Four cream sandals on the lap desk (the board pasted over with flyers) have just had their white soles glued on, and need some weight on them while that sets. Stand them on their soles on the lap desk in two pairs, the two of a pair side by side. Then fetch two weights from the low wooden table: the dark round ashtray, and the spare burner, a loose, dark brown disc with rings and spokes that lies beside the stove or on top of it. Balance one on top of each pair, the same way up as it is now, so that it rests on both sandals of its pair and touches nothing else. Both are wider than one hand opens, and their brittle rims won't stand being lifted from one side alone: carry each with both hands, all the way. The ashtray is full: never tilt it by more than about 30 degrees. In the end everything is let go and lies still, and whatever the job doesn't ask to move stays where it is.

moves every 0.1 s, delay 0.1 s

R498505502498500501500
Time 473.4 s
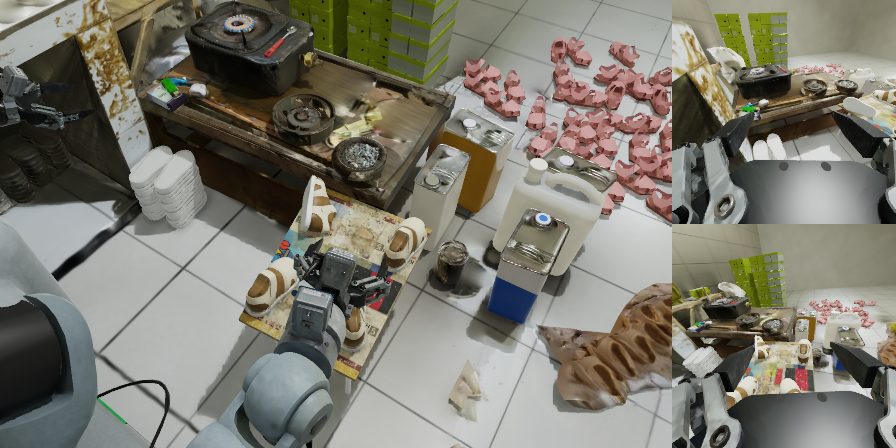C551 R512663372529529591595504469101e436669237 L378662466573528562565502424102e283672344

R497510505496501502500
R493519511492501504500e525488493
R489527516489501506500e540481491
R490520511492500504500
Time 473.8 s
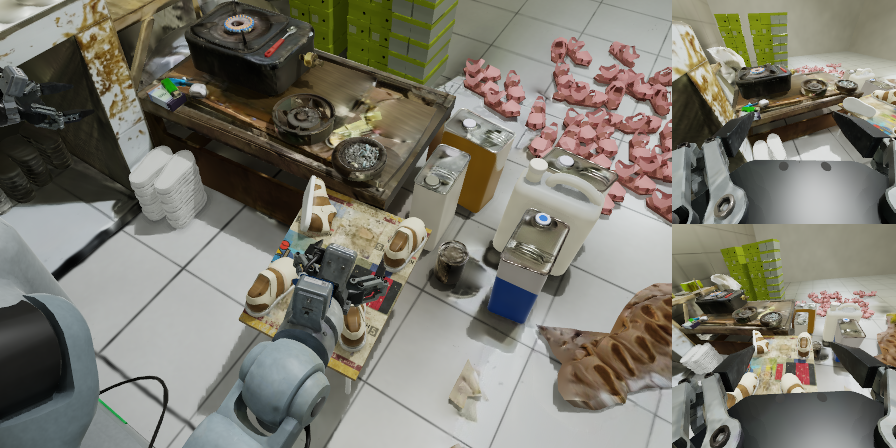C551 R511671376529541586594506465101e444665236 L378662466573528562565502424102e283672344

R490519511492500505500
R490526514489502507500e559462493
R488529514488501505500e559463500
R485529513488501505500
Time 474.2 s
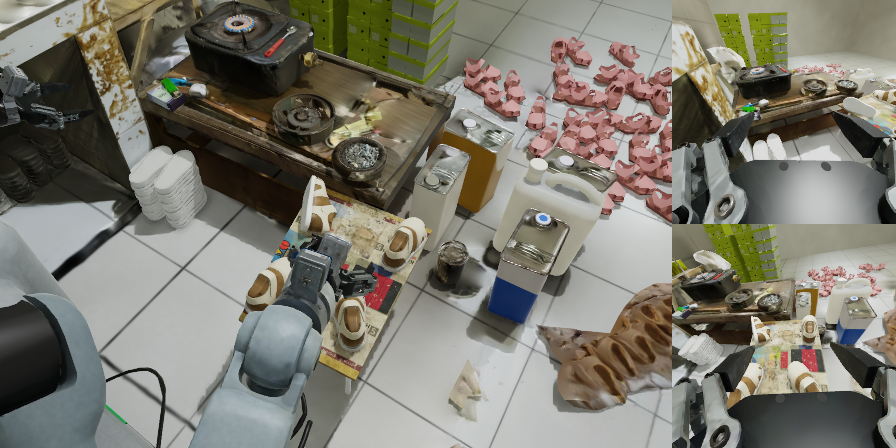C551 R507680381528554579592508462101e464655235 L378662466573528562565502424102e283672344

R484529514487501507500
R487522512489501505500e551474522
R483518508488502504500e546480528
R473520507486503506500
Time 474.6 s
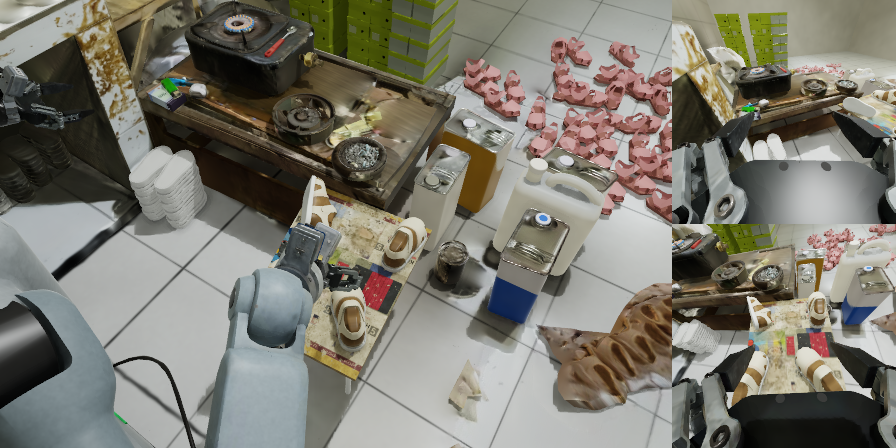C551 R501691385525570567589510456101e483647244 L378662466573528562565502424102e283672344

R478512507490501503500
R476507507491502503500e524505536
R469510503487504505500e522516548
R472505505490502503500
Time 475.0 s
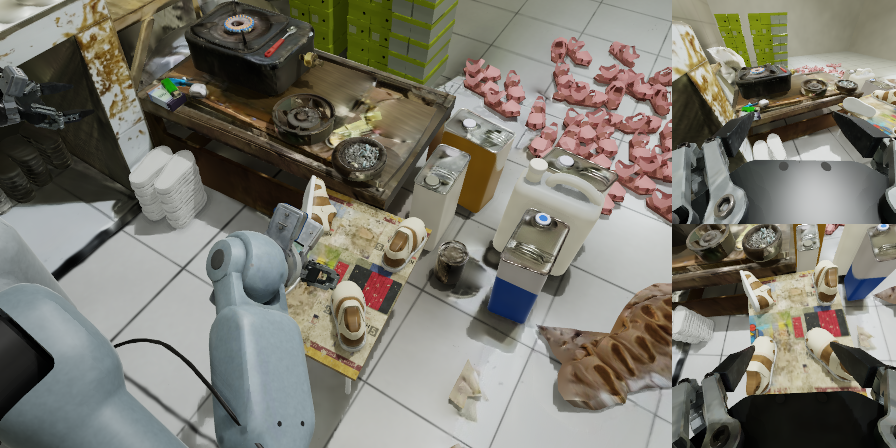C551 R490697385523583551586507450101e494650260 L378662466573528562565502424102e283672344

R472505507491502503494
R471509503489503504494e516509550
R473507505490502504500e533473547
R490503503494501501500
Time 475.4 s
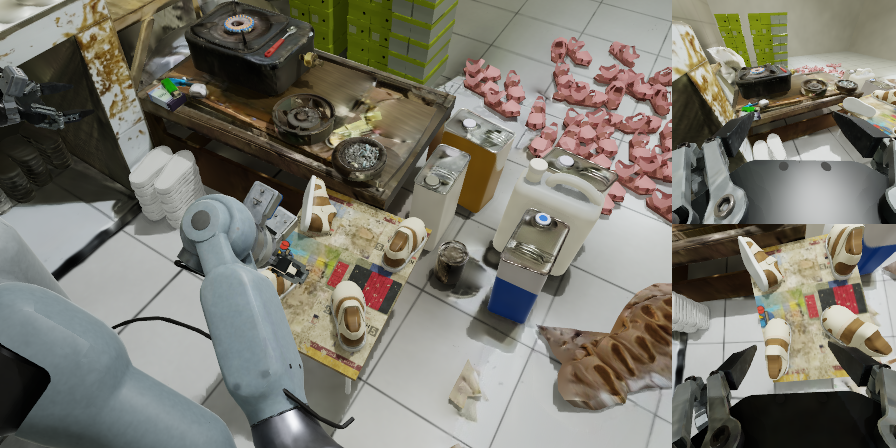C551 R477700387518591538584506446096e500653277 L378662466573528562565502424102e283672344

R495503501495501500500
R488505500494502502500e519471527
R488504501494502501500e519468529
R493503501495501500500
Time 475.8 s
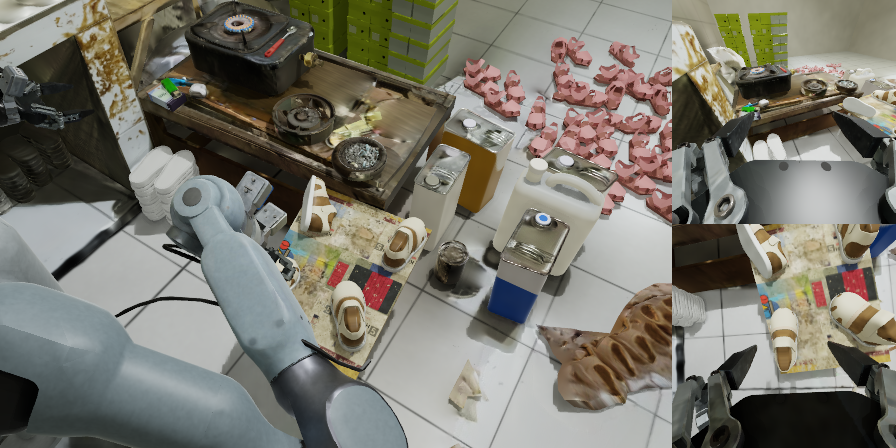C551 R474701387518594530582503443096e509643288 L378662466573528562565502424102e283672344

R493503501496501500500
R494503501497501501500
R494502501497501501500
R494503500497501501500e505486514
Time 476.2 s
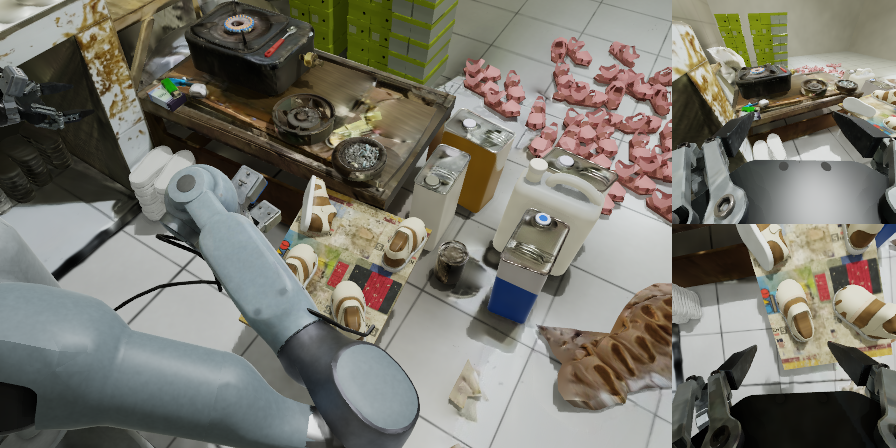C551 R471702387517595525581501442096e512637296 L378662466573528562565502424102e283672344

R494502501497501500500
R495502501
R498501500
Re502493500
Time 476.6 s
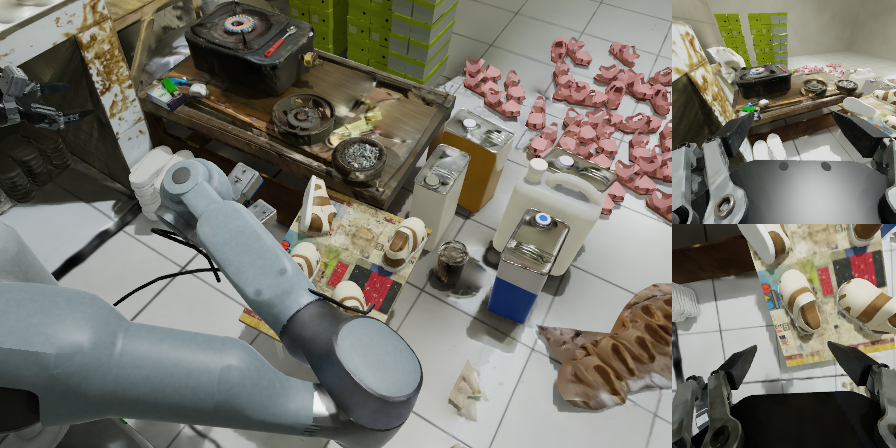C551 R469703388517596522581500441096e513633300 L378662466573528562565502424102e283672344

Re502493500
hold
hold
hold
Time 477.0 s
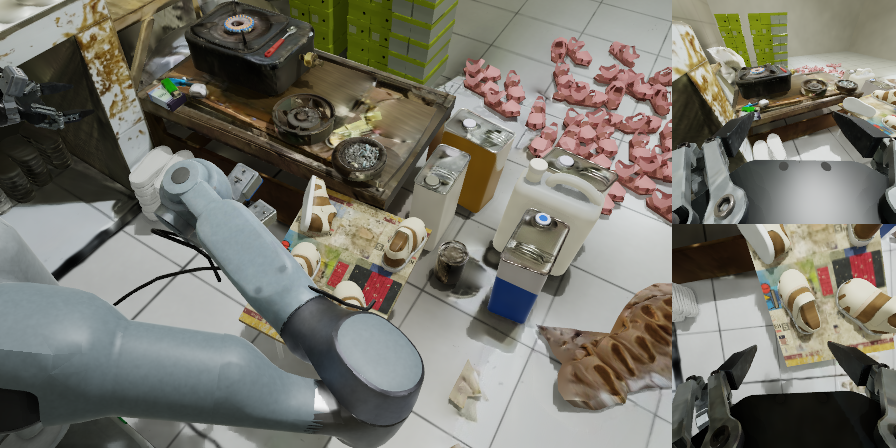C551 R469703387517596522581499441096e513631300 L378662466573528562565502424102e283672344

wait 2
R503500502500498501500
R506500504500496501500
R515500507500492500500e504481493
R519500510500488500500e505475492
R527501512500487499500
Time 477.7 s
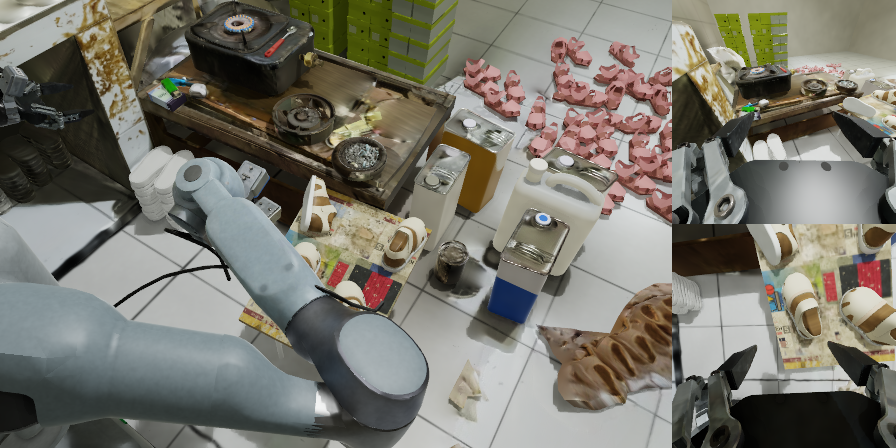C551 R473703390512596524588501452096e514627297 L378662466573528562565502424102e283672344

R529502514500485499500
R526510513500488499500
R522517512500491499500e502487501
R513526508499494500500e502489507
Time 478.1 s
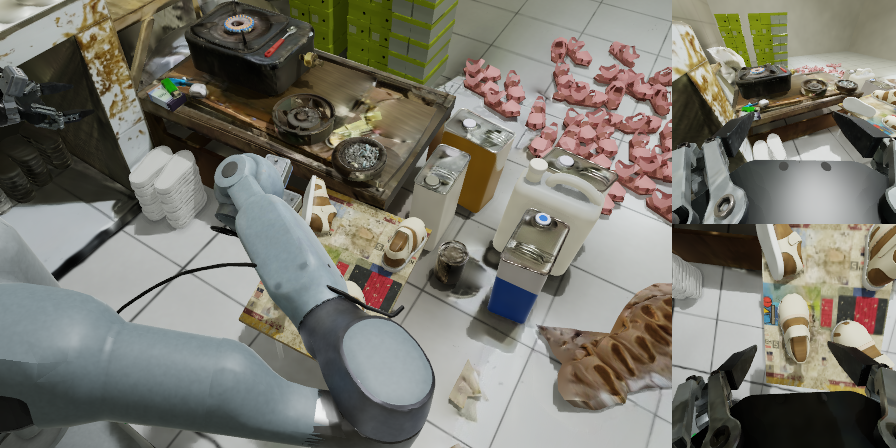C551 R481707396507596527595501470096e515624295 L378662466573528562565502424102e283672344

R511527506
R504525504
R502514502
R501511502e502490508
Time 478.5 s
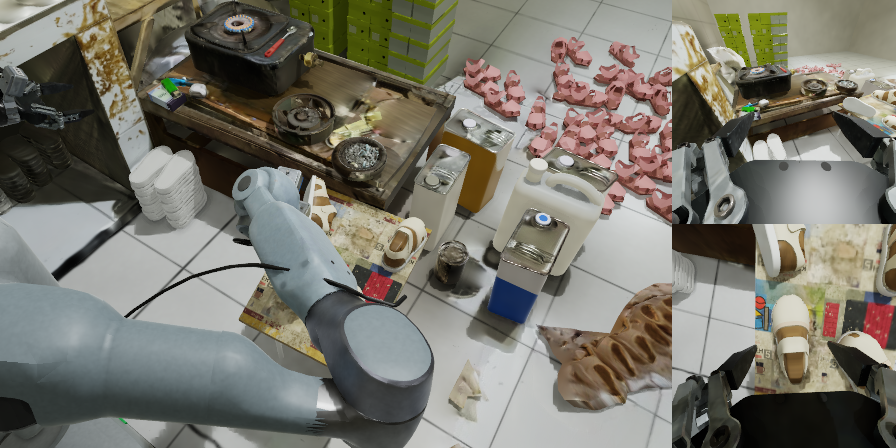C551 R485716398508596526596500471096e515622298 L378662466573528562565502424102e283672344

R501512504e502487511
R503512503
R503510502
R501508503
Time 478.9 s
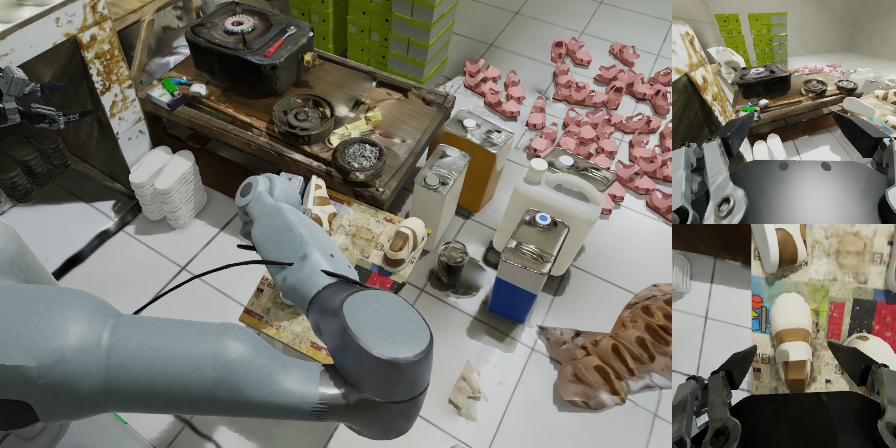C551 R485720399508596526596500471096e516620301 L378662466573528562565502424102e283672344

R500507502e501489509
R500507502e501485511
R503506502
R502507501
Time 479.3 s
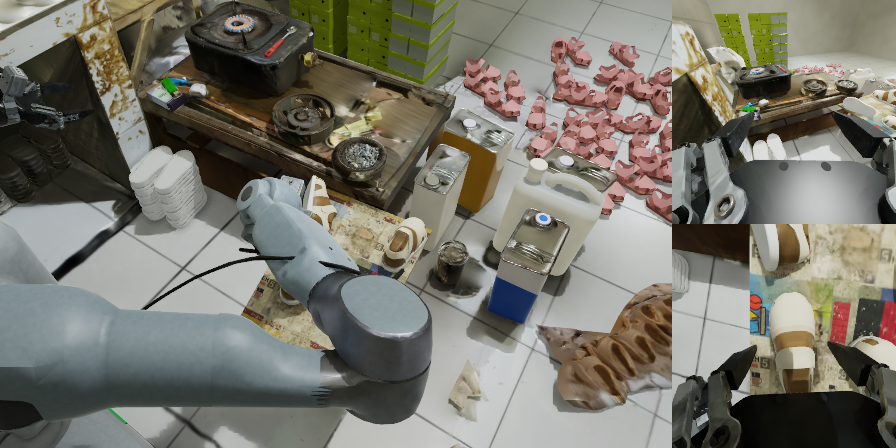C551 R485723400508596526596500471096e516617303 L378662466573528562565502424102e283672344

R501504501500499500460
R500502500500499500460e500494504
R500501500500500500460e500494504
R500500501500500500475
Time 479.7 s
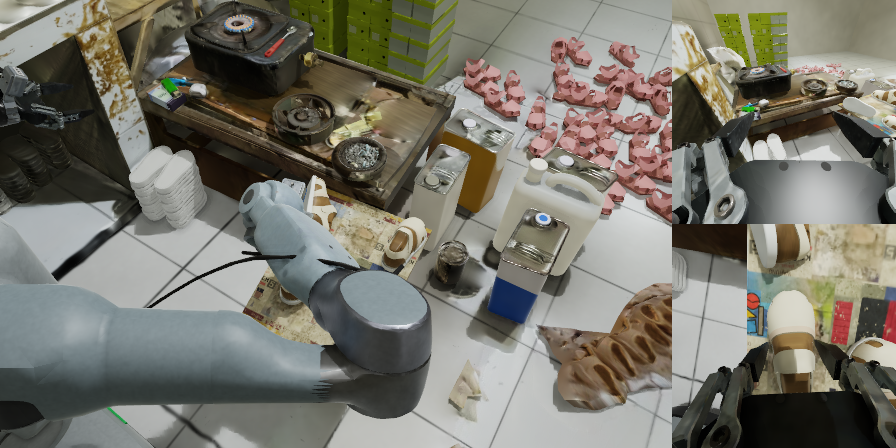C551 R486724400508596526596500472062e516617304 L378662466573528562565502424102e283672344

R499500501500500500480
R499500501500500500480
R499500501500500500480
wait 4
R499496501
R499492500
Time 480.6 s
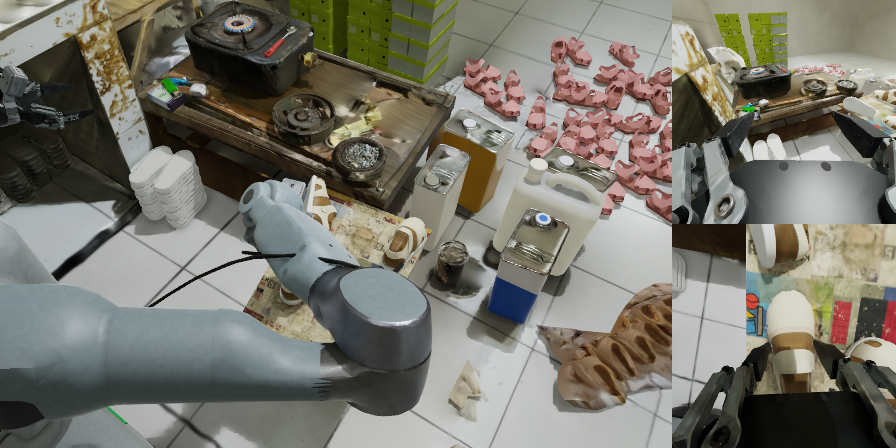C551 R485724400507596526596500471062e516615304 L378662466573528562565502424102e283672344

R502487494500496499490
R505484489501494499490e501479486
R506487480501491500490e500476476
R507490472500487500490
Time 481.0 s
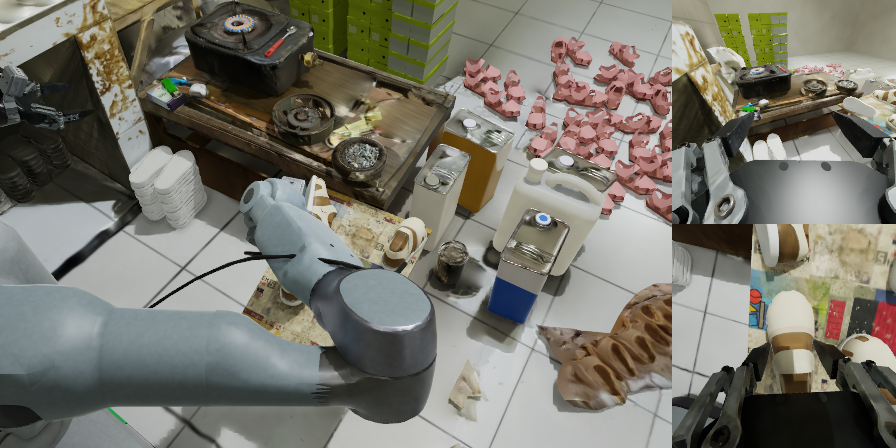C551 R486719395505596527598500481062e516610298 L378662466573528562565502424102e283672344

R508496467500486500490
R507498470500487500490
R505499476499491500490e496475485
R505501482500493499490
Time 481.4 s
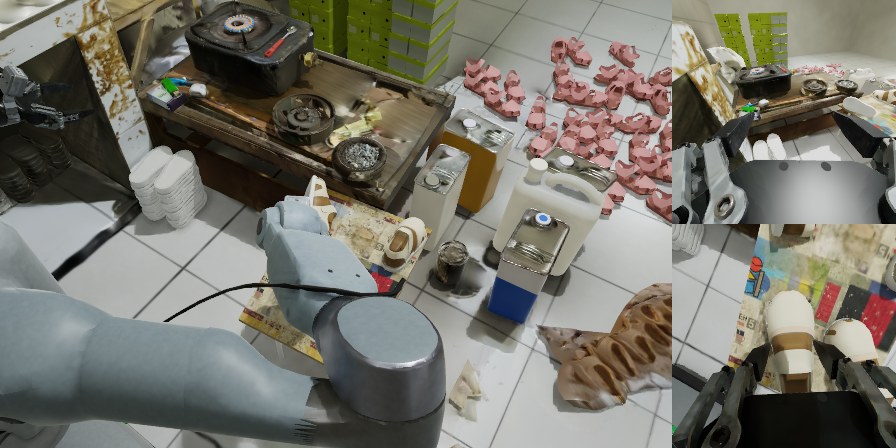C551 R489718383500596527600501499062e515603287 L378662466573528562565502424102e283672344

R505503484501493499490
R503504485500494500490e497490490
R502502490500496501490e498487498
R502503494500497500490
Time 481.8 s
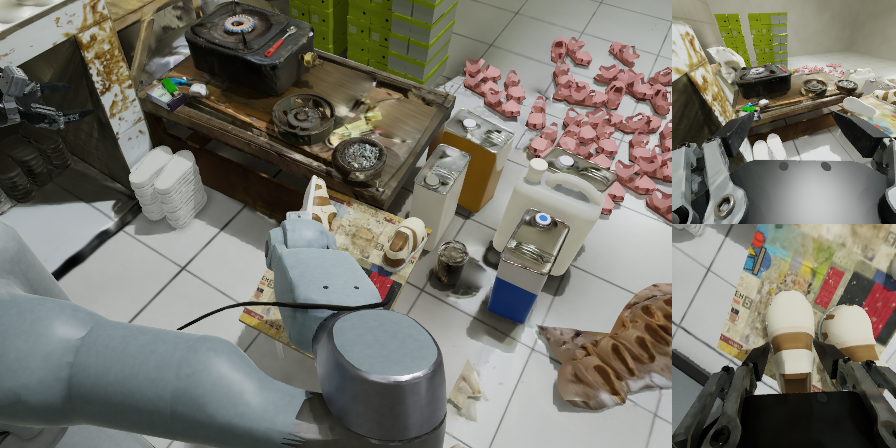C551 R490720377497596527600501508062e514599283 L378662466573528562565502424102e283672344

R503505496
R502505497500498500490
R501505497e499486508
R501503498e499482512
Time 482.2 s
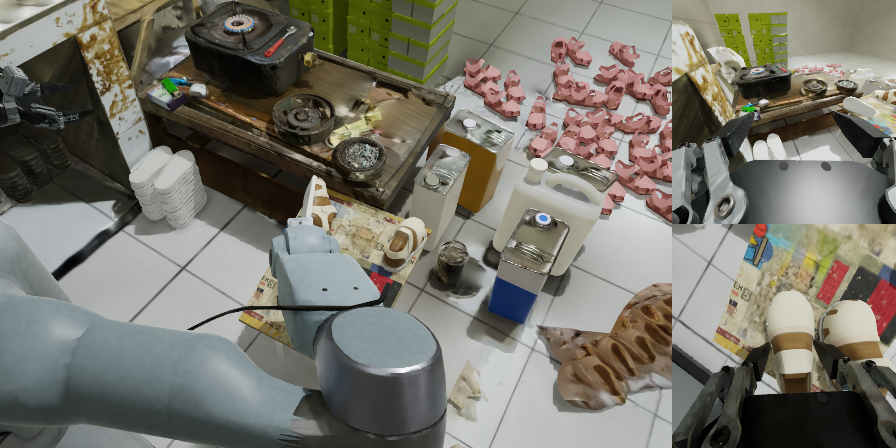C551 R490722376497596527599501510062e514597284 L378662466573528562565502424102e283672344

R502503498
R502505500
R501504500e500491510
Re499491508
